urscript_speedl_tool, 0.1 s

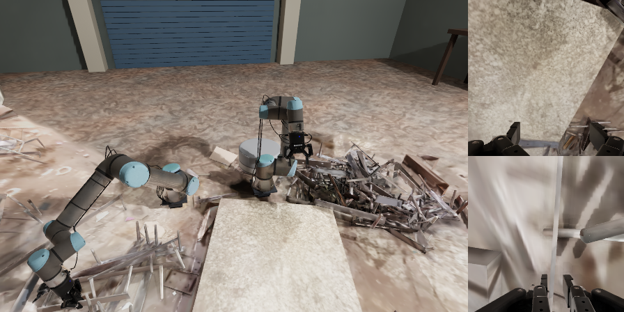R -691 1170 631, 25 97 -4, -17 9 98, 23. L 324 720 1069, 8 88 -48, 99 -1 15, 88. Camera 1206, 0 53 85, 100 0 0

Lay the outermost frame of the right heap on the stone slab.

speedl(in_tool([-0.033, -0.001, 0.006, 0.00, -0.09, 0.01]), a=5) # right
rq_move(186) # right
speedl(in_tool([0.000, 0.000, 0.000, 0.00, 0.00, 0.00]), a=5) # left
rq_move(0) # left
